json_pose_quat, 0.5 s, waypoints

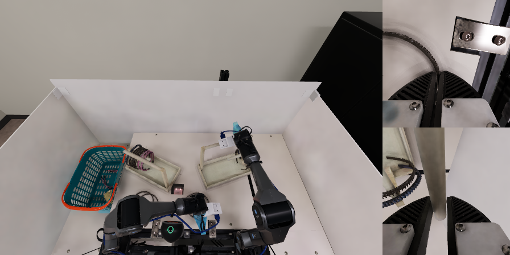R 429 -295 241, 57 -25 -78, 82 28 50, 17. L 95 -89 16, -2 -8 -100, -99 -14 3, 3. Camera -61 -38 923, 64 0 -77, 1 -100 1
{"right": {"position": [0.429, -0.295, 0.241], "rotation": [0.317, 0.593, 0.735, 0.086], "gripper": 0.017}, "left": {"position": [0.095, -0.089, 0.016], "rotation": [0.039, 0.756, -0.654, 0.019], "gripper": 0.003}}

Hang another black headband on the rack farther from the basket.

{"right": {"position": [0.428, -0.295, 0.240], "rotation": [0.314, 0.593, 0.736, 0.083], "gripper": 0.000}, "left": {"position": [0.096, -0.089, 0.058], "rotation": [0.042, 0.756, -0.653, 0.021], "gripper": 0.000}}
